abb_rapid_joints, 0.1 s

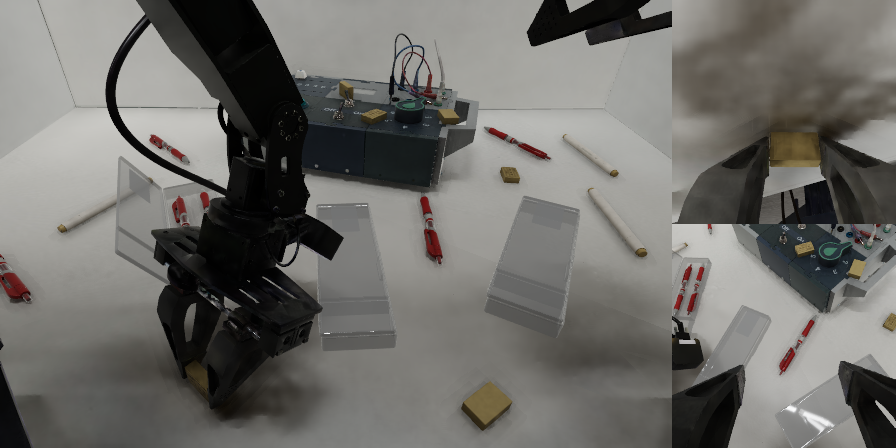R joints 30 -53 63 3 33 2, 212 -163 255, 60 41 -69, 49 -87 -9, 68. L joints -56 21 45 -6 48 -10, 88 118 23, -31 28 -91, -67 -74 0, 32. Camera -104 13 312, 81 0 -59, -1 -100 0
T_ROB_R: MoveAbsJ [30.1,-53.5,63.4,2.6,33.4,1.9], vmax, fine, tool0;
T_ROB_R: g_MoveTo 68.4;
T_ROB_L: MoveAbsJ [-55.9,21.3,44.9,-6.3,48.1,-9.9], vmax, fine, tool0;
T_ROB_L: g_MoveTo 32.1;

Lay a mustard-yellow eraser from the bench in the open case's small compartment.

T_ROB_L: MoveAbsJ [-55.6,19.8,44.9,-6.0,49.7,-9.9], vmax, fine, tool0;
T_ROB_L: g_MoveTo 0.0;
